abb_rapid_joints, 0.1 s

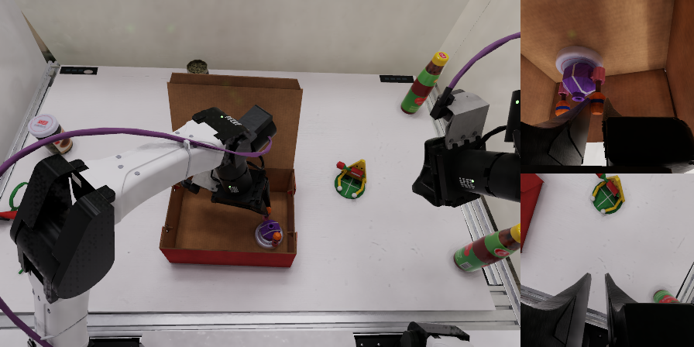R joints -5 62 73 -62 -17 -19, 253 -288 242, 61 23 -76, 34 -94 -1, 16. L joints -42 119 97 -63 11 -115, 281 -28 76, -7 -19 -98, 96 -29 -1, 16. Camera -1 5 702, 51 -4 -86, -2 -100 4
T_ROB_R: MoveAbsJ [-4.8,62.5,72.9,-62.5,-16.6,-18.9], vmax, fine, tool0;
T_ROB_R: g_MoveTo 16.0;
T_ROB_L: MoveAbsJ [-41.9,118.8,96.9,-63.3,11.1,-115.2], vmax, fine, tool0;
T_ROB_L: g_MoveTo 16.1;

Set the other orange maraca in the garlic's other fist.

T_ROB_R: g_MoveTo 15.9;
T_ROB_L: MoveAbsJ [-41.9,118.9,96.4,-62.5,11.4,-115.1], vmax, fine, tool0;
T_ROB_L: g_MoveTo 0.0;
